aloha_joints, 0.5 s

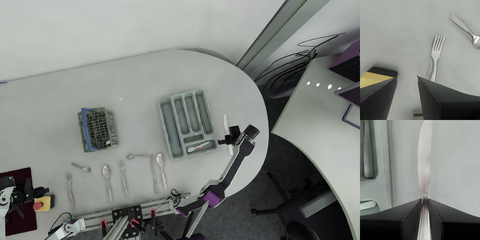R joints -51 127 101 -57 -10 -49, 306 -628 69, 21 1 -98, -2 -100 -2, 9. L joints 19 88 65 -73 -2 15, 223 376 129, -9 0 -100, 7 -100 0, 25. Camera 348 -358 1094, 10 -2 -99, -20 -98 0
[0.323, 1.530, 1.142, -1.275, -0.028, 0.262, 0.29, -0.892, 2.210, 1.763, -0.993, -0.175, -0.847, 0.11]

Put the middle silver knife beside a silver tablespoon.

[0.323, 1.530, 1.142, -1.275, -0.028, 0.262, 0.29, -0.801, 1.937, 1.536, -0.992, -0.165, -0.756, 0.00]
